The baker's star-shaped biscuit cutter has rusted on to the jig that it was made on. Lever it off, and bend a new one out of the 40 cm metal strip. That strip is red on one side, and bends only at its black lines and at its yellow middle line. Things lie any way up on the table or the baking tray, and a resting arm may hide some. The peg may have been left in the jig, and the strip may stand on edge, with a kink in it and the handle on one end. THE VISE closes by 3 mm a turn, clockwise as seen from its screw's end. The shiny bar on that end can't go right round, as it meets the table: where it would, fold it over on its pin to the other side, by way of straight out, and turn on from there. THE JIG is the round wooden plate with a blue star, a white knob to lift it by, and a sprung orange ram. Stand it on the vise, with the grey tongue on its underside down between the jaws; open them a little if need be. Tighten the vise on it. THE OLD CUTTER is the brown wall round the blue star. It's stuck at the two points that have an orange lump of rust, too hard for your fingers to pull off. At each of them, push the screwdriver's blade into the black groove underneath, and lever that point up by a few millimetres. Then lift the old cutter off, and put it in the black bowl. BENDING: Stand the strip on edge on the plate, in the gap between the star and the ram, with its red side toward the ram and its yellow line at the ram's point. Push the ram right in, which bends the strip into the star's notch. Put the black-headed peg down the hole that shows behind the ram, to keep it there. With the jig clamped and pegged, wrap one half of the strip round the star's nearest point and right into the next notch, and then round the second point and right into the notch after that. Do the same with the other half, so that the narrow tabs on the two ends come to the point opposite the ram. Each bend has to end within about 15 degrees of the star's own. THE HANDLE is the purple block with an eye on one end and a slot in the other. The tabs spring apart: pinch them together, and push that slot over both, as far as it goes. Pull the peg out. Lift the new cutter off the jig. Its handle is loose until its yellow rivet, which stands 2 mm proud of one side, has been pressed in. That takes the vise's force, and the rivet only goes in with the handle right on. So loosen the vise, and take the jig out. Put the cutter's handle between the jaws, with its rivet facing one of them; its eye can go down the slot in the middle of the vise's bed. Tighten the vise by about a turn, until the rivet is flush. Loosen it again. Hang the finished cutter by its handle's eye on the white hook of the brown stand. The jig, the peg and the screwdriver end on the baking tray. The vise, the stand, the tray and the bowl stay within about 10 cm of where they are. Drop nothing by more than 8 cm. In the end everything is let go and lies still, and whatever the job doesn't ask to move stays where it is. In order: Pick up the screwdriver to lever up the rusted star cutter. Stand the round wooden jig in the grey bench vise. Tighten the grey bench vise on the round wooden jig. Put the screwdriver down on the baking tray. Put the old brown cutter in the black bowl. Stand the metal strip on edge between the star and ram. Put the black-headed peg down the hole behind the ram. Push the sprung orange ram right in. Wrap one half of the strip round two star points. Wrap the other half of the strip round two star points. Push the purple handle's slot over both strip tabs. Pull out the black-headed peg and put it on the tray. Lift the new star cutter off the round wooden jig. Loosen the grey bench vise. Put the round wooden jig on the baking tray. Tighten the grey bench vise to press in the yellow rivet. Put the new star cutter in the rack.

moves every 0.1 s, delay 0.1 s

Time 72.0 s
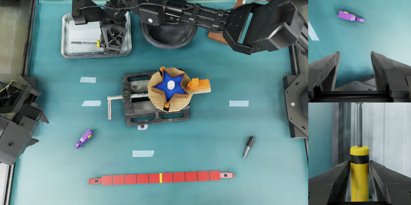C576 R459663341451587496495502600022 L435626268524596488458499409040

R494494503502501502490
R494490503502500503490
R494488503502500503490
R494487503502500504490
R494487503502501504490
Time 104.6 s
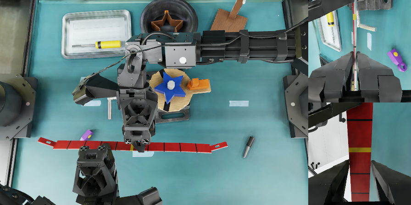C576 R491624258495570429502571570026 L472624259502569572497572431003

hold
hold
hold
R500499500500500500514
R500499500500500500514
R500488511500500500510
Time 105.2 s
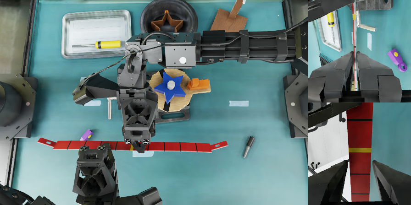C576 R491624258496570429502571570034 L472624259502569572497572431003

R500477523
R505472531501499503500
R512472534502498505500
R536482524503493512500
R559493513504489518500
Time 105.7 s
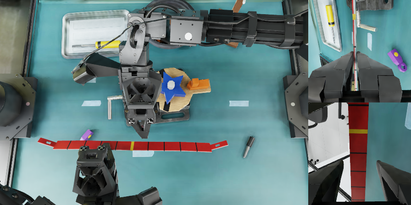C576 R495616267496571429498571571039 L472624259502569572497572431003

R572503507506487521500 L504501506497506503497
R577507506506487521500 L509502512495511505497
R575513507506487520500 L517501523490519507497
R574518508505487520500 L523500531487525510497
R570528509505487520500 L525501535485527511497
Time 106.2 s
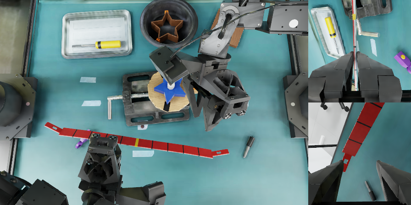C576 R526616269486574434459556572039 L476625265508574567478566428003

R567535509505487520500 L526502535485527510498
R562546509505486520500 L526502534484528510498
R559553510505486520500 L526502533484529510497
R557557510505486520500 L526502533484528510497
R557558510504486520500 L525502532484528511497
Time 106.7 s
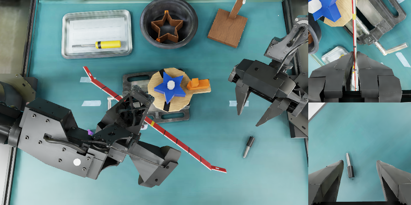C576 R554631273474574438425525561039 L488627281515589543436542436003

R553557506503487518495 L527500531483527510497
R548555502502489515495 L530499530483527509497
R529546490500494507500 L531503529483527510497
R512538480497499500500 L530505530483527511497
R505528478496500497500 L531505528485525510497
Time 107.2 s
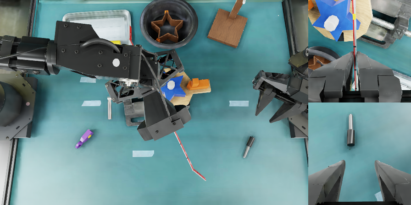C576 R570652275463571440412494547035 L498627296509598517407514466003

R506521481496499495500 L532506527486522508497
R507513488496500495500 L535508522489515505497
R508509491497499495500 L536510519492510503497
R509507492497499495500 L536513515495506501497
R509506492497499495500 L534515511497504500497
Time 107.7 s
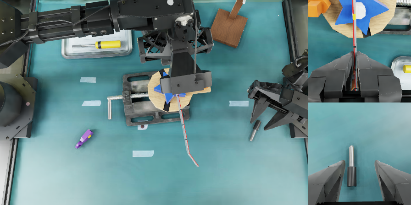C576 R569657272463571440412494548035 L511631309499600502401499488003

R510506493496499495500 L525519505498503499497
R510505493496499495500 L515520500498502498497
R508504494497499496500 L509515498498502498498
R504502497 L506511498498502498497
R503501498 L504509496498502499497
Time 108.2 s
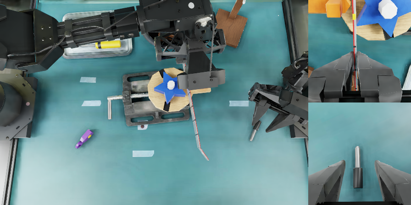C576 R571658270466570438412499547035 L518638312498600501401499490003

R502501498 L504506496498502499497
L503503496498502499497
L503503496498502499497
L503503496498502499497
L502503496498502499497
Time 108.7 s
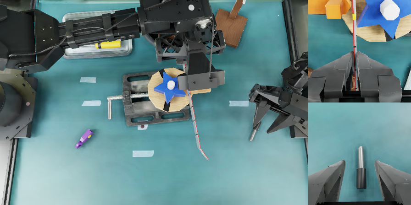C576 R571659270467570437411500547035 L519639312499600501401499490003

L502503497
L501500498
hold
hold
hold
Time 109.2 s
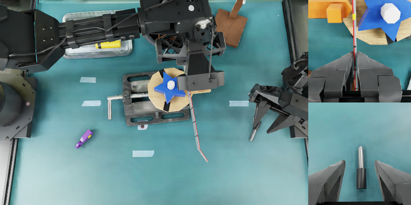C576 R571659270467570437412500547035 L519640311499600500400499491003

hold
L500503501
L500506502
L500506502
L500506501
L500508501
L500508501
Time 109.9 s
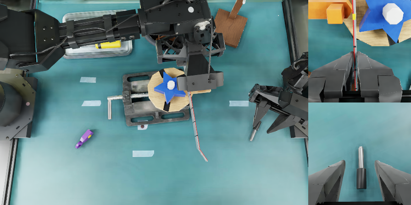C576 R571659269467570437412500547035 L519642311500600500400500492003

L500509500
L500508500
L499507500
L499508500
L499509500
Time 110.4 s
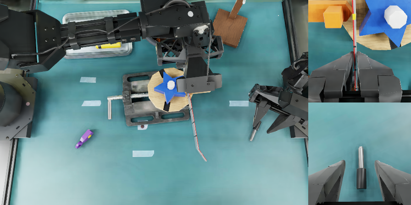C576 R571659269467570437412500547035 L519645311500600500400500492003

L500507500
L500507500
L500509500
L500508500
L500505500
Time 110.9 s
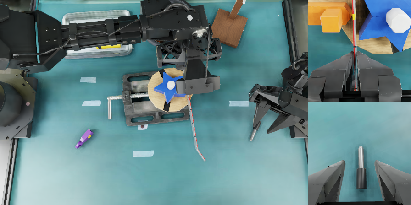C576 R571659269467570437412500547035 L519648311500600500400500492003

L499503500
hold
hold
L500500500
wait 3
R504505510
R508511520
R508514519
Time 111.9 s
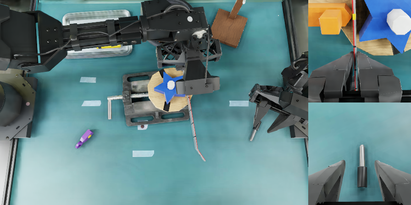C576 R572660271467570437411499545035 L519648311500600500400500492003

R504514512500501501500
R500513502
R499508500
R500504499
hold
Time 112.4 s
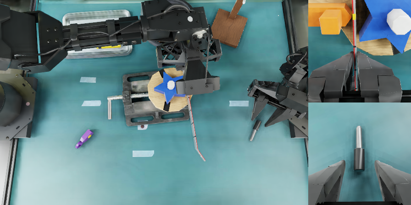C576 R573665275466570437411498546035 L519648311500600500400500492003

hold
R501500499
R501500498
R502500498
R502500499
hold
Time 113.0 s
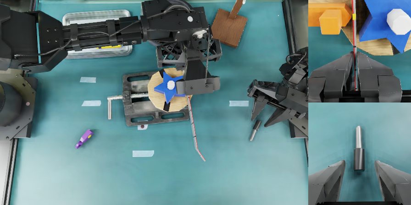C576 R573665275466570437411498546035 L519648311500600500400500492003

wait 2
R500501498499500497494
R499502497498500494494
R499503496497500493494
R497504498497500493500
R496502500498500496500
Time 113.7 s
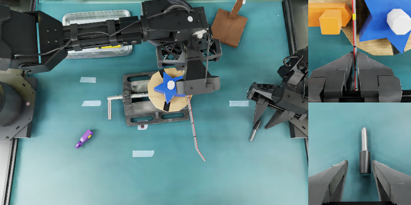C576 R574666273471570435412506546028 L519648311500600500400500492003

R495501502
R496500502
R497500502
R497499502
R496499502
R497499501
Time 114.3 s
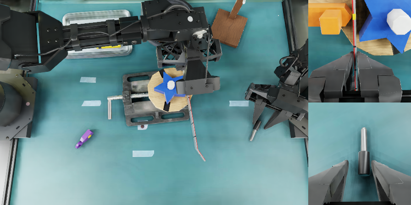C576 R574667273473570434412510546027 L519648311500600500400500492003

R498500501
hold
R499500500500500500473
R499500500500500500473
R500500500500500500487
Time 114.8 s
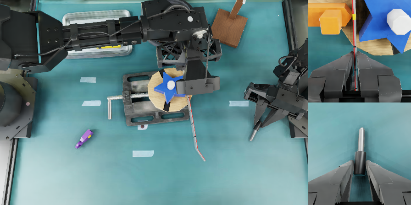C576 R573667273473570434412509546014 L519648311500600500400500492003

R500500500500500500488
R500500500500500500488
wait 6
R497485500 L500500500500500499514
R494470500 L500500500500500500506
R491463502504497503490 L500499500500500500510
R490464503508494504490 L499498500500500500505
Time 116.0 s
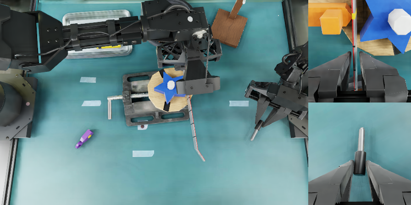C576 R572660273473570434412510547013 L519649311500600500400500491011

R489469506515489506490 L500483500500500499505
R487472509520485507490 L500470500
R484476512526482509490 L501467498498491496500
R482478514530480510490 L503469494496483492500
R480479516532479511490 L505472492493474488500
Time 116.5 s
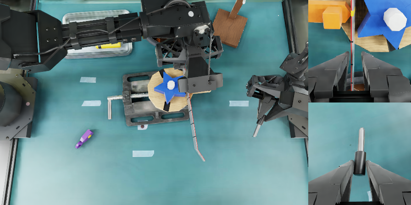C576 R568648276479584450405494530013 L519644311499600498401499485015

R478479517533479512490 L504476490492470486500
R477478518533479513490 L504482489491466485507
R477477517533478513490 L504485487490464484507
R476476516533478513490 L504487486489463484508
R475475516532478513490 L504488487490462483505
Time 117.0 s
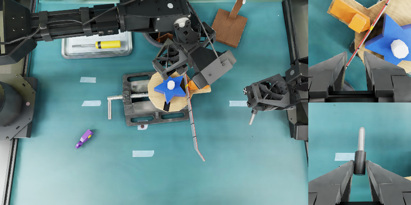C576 R562640282479597489403478489013 L521640307521597490423510436022

R474476516532479513490 L504488487490462483505
R474477516531479513490 L504489487490462483500
R473479515529480513490 L505490483490463483505
R472481515527481512490 L505490482491464483500
R472486516524483510490 L507494484493470486500
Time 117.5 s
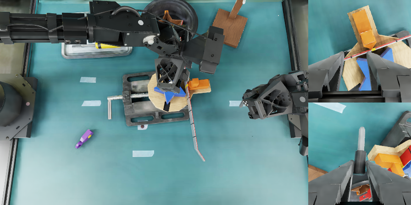C576 R554633289464590525416480449013 L522640304546589496480506402030

R473492516522484509490 L508496487494475487500
R474500517519487507490 L510503492498487492500
R474505517517488506490 L513507495501497495500
R475507517514490505490 L515507496501501496500
R478507518512491504490 L513507497500501497500
